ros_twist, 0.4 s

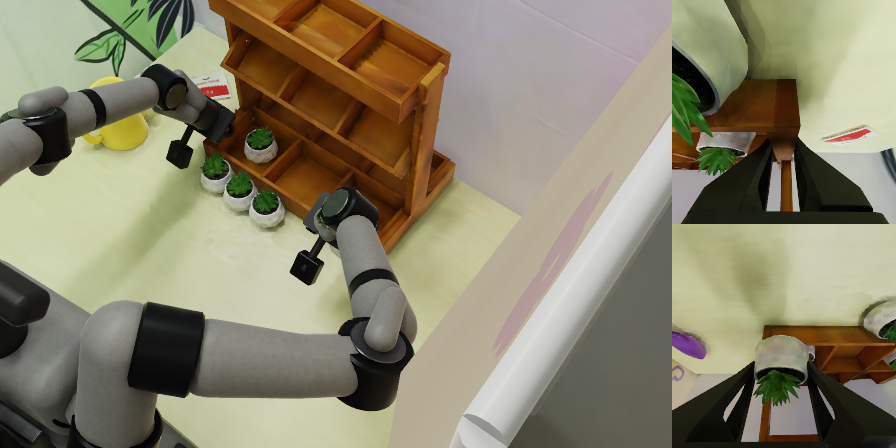R 481 -146 118, 35 -3 -94, 10 100 1, 58. L 608 212 43, 46 -6 -89, 12 99 -1, 22. Camera -135 -494 1275, 46 28 -84, 52 -85 0

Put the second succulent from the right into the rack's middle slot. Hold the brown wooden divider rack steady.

right_twist: {linear: {x: -0.002, y: 0.000, z: -0.001}, angular: {x: 0.00, y: 0.01, z: 0.00}}
right_gripper: {position: 0.044}
left_twist: {linear: {x: 0.000, y: 0.000, z: 0.000}, angular: {x: 0.00, y: 0.00, z: 0.00}}
left_gripper: {position: 0.007}
